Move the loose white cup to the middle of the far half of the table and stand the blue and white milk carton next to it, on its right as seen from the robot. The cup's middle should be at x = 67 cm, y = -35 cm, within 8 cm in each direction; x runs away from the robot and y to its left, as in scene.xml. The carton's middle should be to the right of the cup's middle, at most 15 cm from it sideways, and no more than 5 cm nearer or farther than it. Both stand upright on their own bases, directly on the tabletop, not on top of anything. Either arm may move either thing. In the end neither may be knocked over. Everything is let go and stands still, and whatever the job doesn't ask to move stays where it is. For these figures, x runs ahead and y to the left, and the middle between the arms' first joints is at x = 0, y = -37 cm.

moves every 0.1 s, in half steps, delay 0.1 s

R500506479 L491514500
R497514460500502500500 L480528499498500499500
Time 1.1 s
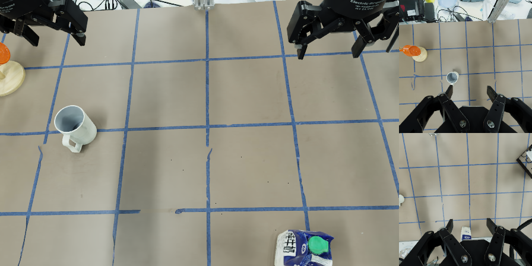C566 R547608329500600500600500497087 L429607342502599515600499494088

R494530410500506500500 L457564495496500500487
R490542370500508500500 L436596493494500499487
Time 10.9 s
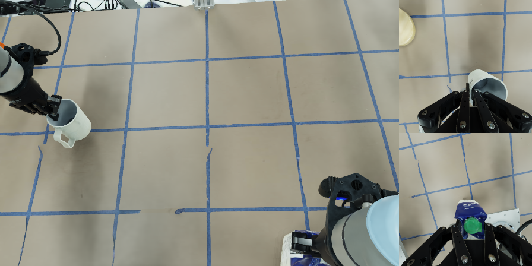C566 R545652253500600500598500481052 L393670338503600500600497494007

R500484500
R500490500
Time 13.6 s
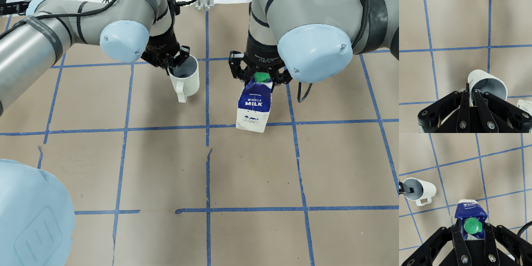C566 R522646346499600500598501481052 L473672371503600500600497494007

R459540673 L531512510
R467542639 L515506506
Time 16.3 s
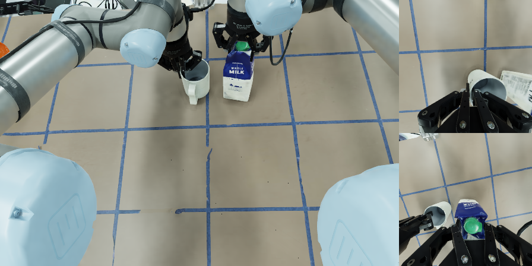C566 R517657369500600500598500481052 L477679372503600500600497494007

R499508502500500500535 L500504500498502499537
R499486502500500500534 L498488499498500499527
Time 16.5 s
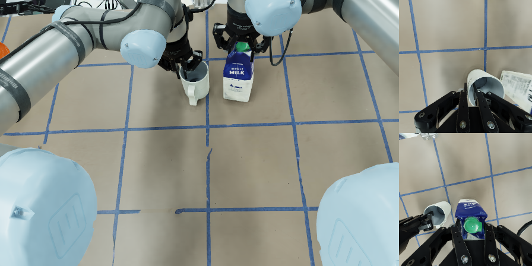C566 R517658369500600500598500481070 L477679372503600500600497494033

R498466504500500500517 L500470500500500500511
R498424504 L498436499500500500509
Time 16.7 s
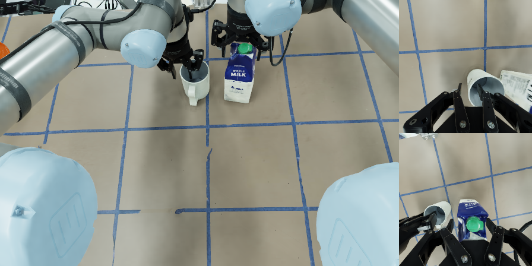C566 R517658369500600499598500481087 L477679372503600499600497493044

R498384504 L499404502500500500509
R500356504 L499378502500500500531
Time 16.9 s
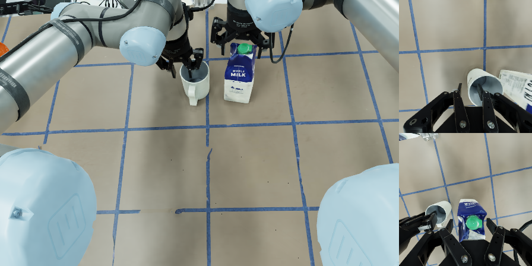C566 R517653369500600499598500481087 L477675372503600499600497493044

R501340503 L499364502500500500531
R499354502 L497376501502500501538
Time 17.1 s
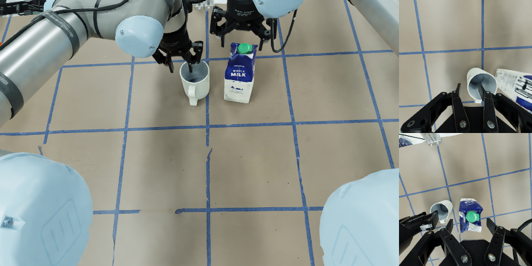C566 R517644370500600499598500481087 L477668372503600499600497493053

R499372502 L498392499502500501535
R499410502 L498424499502500501524
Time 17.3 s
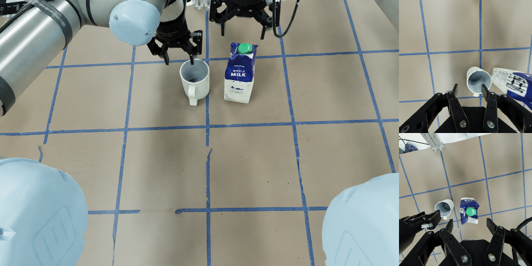C566 R517635370500600499598500481087 L477661372503600499600497493075

R499442502 L500450500500500500513
R499468502 L500472500
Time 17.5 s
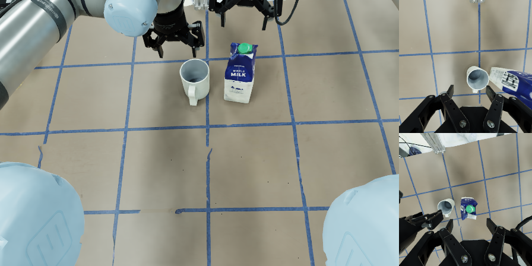C566 R517630370500600499598500481087 L477657372503600499600497493088

R499484502 L500484500
R499492502 L500490500
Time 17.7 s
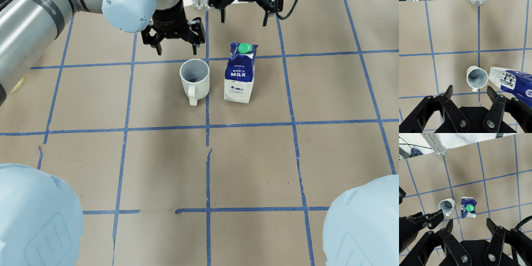C566 R517628370500600499598500481087 L477655372503600499600497494088

L500492500
L500494500
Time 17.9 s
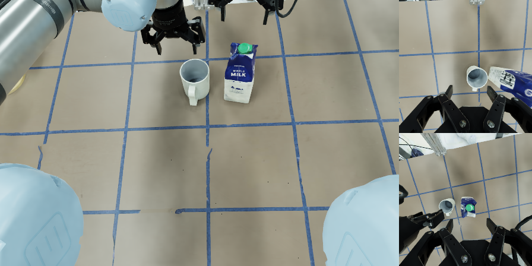C566 R517627370500600499598500481087 L477655372503600499600497494088

L500494500
R499504502 L500496500
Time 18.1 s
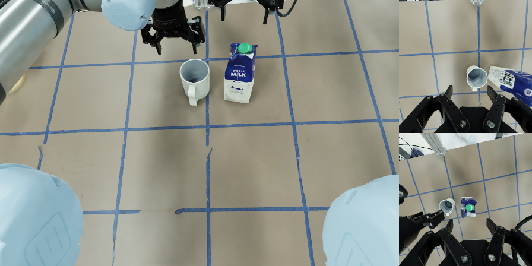C566 R517627370500600500598500481087 L477655372503600499600497494088

R499504502
R499504502
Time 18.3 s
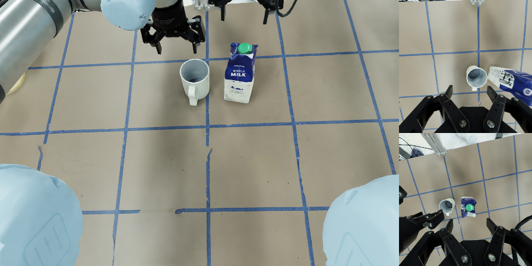C566 R517627370500600500598500481087 L477654372503600499600497493088

R499504502
R500504500
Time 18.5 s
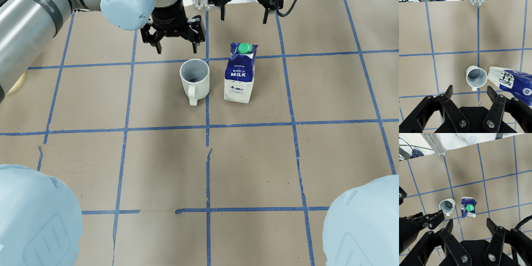C566 R517627370500600500598500481087 L477654372503600499600497493088

R500504500
hold
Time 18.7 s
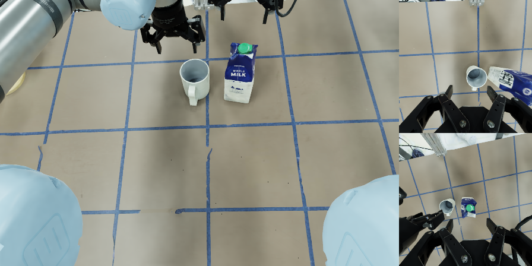C566 R517627370500600500598500481087 L477654372503600499600497493088

hold
hold
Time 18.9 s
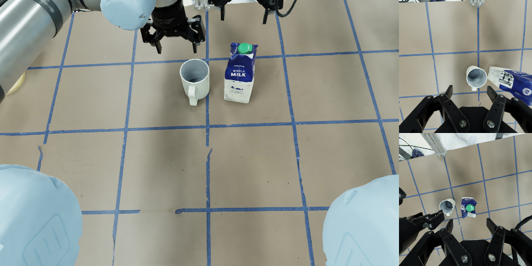C566 R517627370500600500598500481087 L477654372503600499600497493088

hold
hold
